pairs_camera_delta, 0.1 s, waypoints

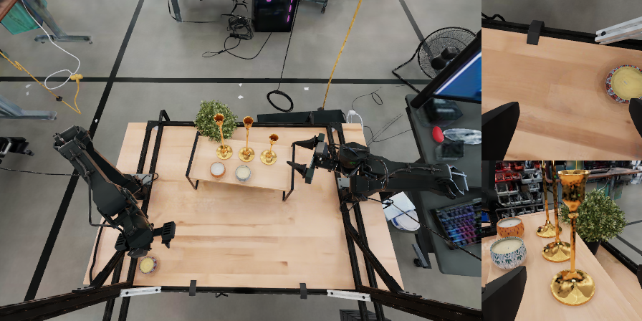R 189 -26 754, -89 -25 38, 40 -83 39, 79. L -284 293 709, 17 79 59, -98 22 0, 79. Camera 928, 0 -42 -91

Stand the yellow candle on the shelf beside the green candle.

R: position x=+0 y=+0 z=+0 rotation rx=+0.1 ry=+0.1 rz=+0.1 grip=+1 | L: position x=-10 y=+26 z=+32 rotation rx=+4.9 ry=+6.4 rz=+23.4 grip=+1
